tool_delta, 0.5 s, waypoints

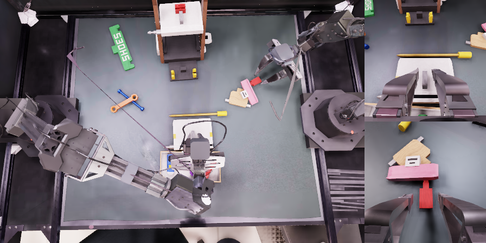R 268 766 315, -62 71 -33, -47 0 88, 34. L 38 727 105, -5 57 82, 100 0 5, 19. Camera 802, 0 98 21, 100 0 0

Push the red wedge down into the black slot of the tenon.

R487500513501500500501 L500500499500501499499
